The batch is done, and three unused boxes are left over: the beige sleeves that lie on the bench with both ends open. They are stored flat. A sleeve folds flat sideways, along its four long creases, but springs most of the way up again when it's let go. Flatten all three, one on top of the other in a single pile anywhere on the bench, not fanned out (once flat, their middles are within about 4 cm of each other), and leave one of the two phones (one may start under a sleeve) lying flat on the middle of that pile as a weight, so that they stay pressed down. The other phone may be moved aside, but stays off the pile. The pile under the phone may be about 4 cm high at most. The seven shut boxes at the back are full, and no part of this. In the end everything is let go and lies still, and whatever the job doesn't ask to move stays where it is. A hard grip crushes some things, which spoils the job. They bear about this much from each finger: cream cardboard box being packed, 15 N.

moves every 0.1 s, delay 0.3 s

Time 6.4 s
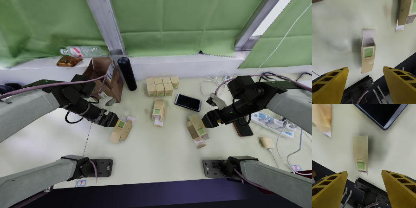C564 R559617284466594493589534530074 L443617285535593492589464470074

R492502490495498504500 L506503493496502497500
R493500491496498504500 L505501493497502497500
R493500490496498503500 L504500493497502497500
R494500490496498503500 L504500492497502497500
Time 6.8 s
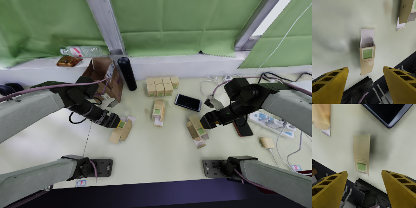C564 R558619283465593490588536531074 L445619284536593489588463469074

R494499489495498503500 L504500492496502498500
R495499490496499503500 L503500493497501498500
R497499492496499502500 L502500494497501499500
R498500493497500501500 L501500495
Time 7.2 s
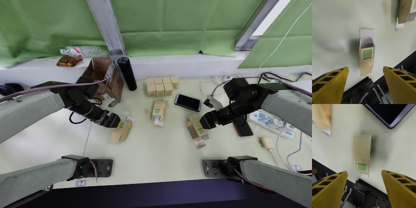C564 R557619283465593490588537531074 L445619284537592489587462469074

R499500496 L500500496
R500500498 L500500498
hold
hold
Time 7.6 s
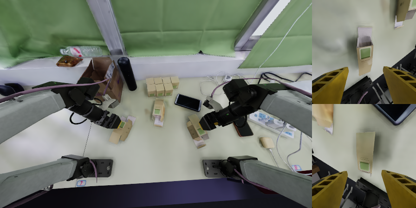C564 R556619282463592487587539531074 L446619283538592487586460469074

hold
hold
R496513498 L506513500
R491526496 L512525498
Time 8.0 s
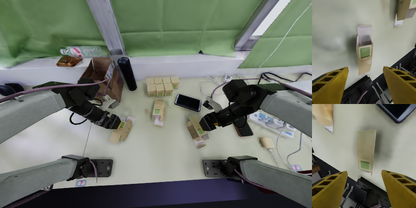C564 R556619281463592486586540531074 L446619282538592486586460469074

R487534496500500500495 L515534498501500500495
R486534502502501500495 L516534503502498500495
R488527509505502501495 L513526510504496499495
R489521511506503501495 L512520512505496499495
R492514512506503501495 L509513512505496498495
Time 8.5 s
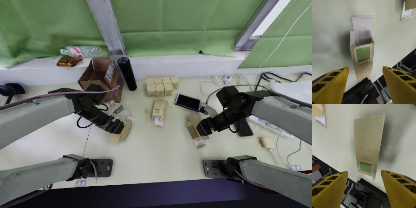C564 R554626276464591481586541531071 L449627278536591481585459467071

R493510511505502501500 L507509510505496499500
R496506510504502501495 L504505509504496499495
R497503508504501501495 L503502508503497499495
R498502507503501501495 L502500507502497499495
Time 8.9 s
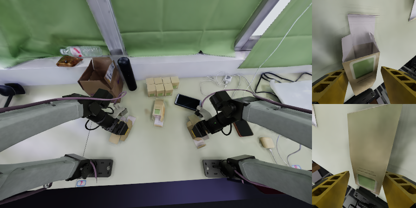C564 R551633276464592483586540531065 L452634279537591483585460467065

R498501506502501501495 L502500506502497499495
R499501505502501500495 L501500506502498500495
R499501505502501500495 L501500505501498500495
R499501504502501500495 L500500503501499500495
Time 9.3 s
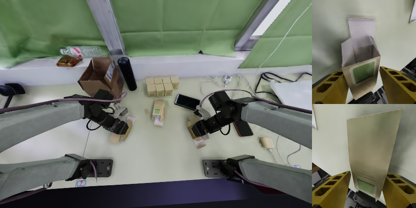C564 R551634277463592484586540531059 L452635279537591484585460467058

R499500503501501500495 L500500502500499500495
R500500501501500500495 L500500501500500500495
R500500500500500500495 L500500501500500500495
R500500500500500500495 L500500501500500500495
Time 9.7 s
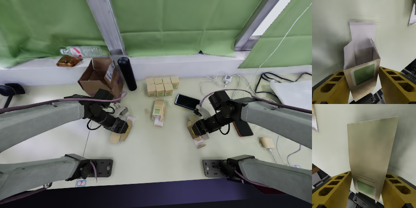C564 R550634278463592486586540531052 L453635280538592486586460468051

R500500500500500500495 L500499501500500500495
R500500500500500500495
hold
hold
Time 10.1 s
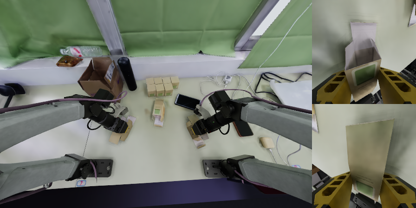C564 R550634279463592486586540531045 L453635280538592486586460468045

hold
R490484505500502500509 L506478504500498500500
R481468510500504500500 L513457507500496500500
R471463517500507500500 L518447509501493500500
R468465522501511500500 L518447506500491500500
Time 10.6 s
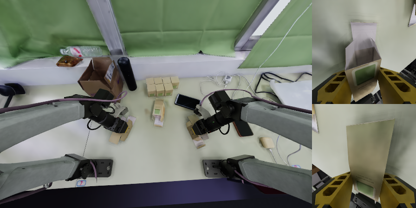C564 R550634278463592486587540530044 L453634281538592485586460469044

R467473519499514500500 L515454499497488501500
R479484511497512500500 L508471495495491502500
R478486514498513500500 L509471497496490501500
R474486518498514499500 L511467500498489501500
